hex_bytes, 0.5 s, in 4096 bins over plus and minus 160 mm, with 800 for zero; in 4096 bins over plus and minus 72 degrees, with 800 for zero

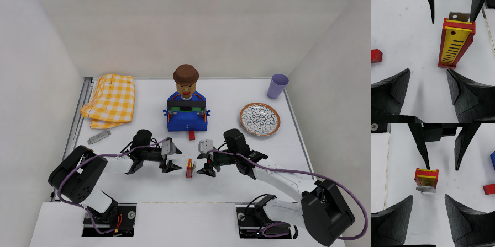R 39 826 317, -91 42 5, 5 -1 100, 57. L -41 870 357, 95 30 3, 3 2 -100, 68. Camera 935, -2 85 53, 100 2 0

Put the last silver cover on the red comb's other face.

7FE8047FF80080080065C7EB63B6CD8847957A74A0
